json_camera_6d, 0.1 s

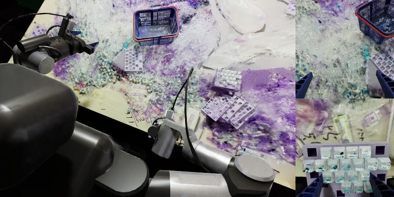R 80 167 854, 6 6 100, 96 29 -7, 71. L -278 -286 789, 44 -55 71, 85 51 -13, 103. Camera 925, 0 -22 -98
{"right": {"position": [0.080, 0.167, 0.854], "rotation": [0.290, -0.956, 0.036, 0.955, 0.287, -0.072], "gripper": 0.071}, "left": {"position": [-0.278, -0.286, 0.789], "rotation": [0.287, -0.662, -0.692, 0.851, 0.507, -0.133], "gripper": 0.103}}

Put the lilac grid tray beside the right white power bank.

{"right": {"position": [0.081, 0.169, 0.861], "rotation": [0.292, -0.956, 0.038, 0.955, 0.289, -0.070], "gripper": 0.060}, "left": {"position": [-0.278, -0.286, 0.789], "rotation": [0.287, -0.662, -0.692, 0.851, 0.507, -0.133], "gripper": 0.103}}
